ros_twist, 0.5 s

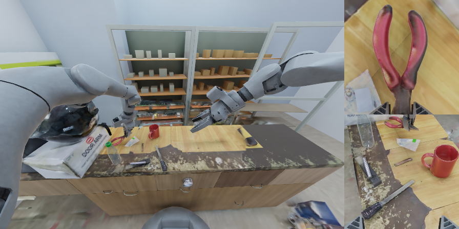R 457 -91 308, 18 65 -74, 96 -27 0, 80. L 627 385 70, 9 31 -95, 70 66 29, 21. Base. Camera 48 27 636, 84 -1 -54, -1 -100 0

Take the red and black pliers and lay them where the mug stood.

right_twist: {linear: {x: 0.000, y: 0.000, z: 0.000}, angular: {x: 0.00, y: 0.00, z: 0.00}}
right_gripper: {position: 0.081}
left_twist: {linear: {x: -0.018, y: 0.026, z: -0.009}, angular: {x: 0.01, y: 0.04, z: -0.03}}
left_gripper: {position: 0.011}
cmd_vel: {linear: {x: 0.000, y: 0.000}, angular: {z: 0.000}}
